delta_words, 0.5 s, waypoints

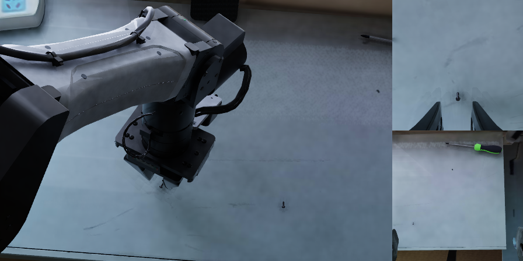R 293 400 249, 2 89 46, 100 1 -7, 98. L -27 690 246, -8 98 -17, 89 -1 -46, 27. Camera 718, 2 91 41, 100 -3 0

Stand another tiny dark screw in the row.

R right 0 L left 1 down 14 near 5 tipaway 0 open 1
